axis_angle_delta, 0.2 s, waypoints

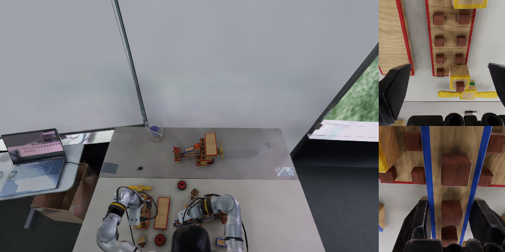R 226 -53 44, -1 -21 -98, 98 20 -5, 31. L 274 241 89, 14 -1 -99, 6 100 -1, 77. Camera -67 -1 1086, 65 -1 -76, -3 -100 -2

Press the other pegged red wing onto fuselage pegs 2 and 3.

right position: 0.1 0.1 0.1; rotation: 0.00 -1.00 0.00 1.1; gripper: 0.0
left position: 0.0 0.0 0.0; rotation: -0.78 0.61 0.12 0.2; gripper: 7.8
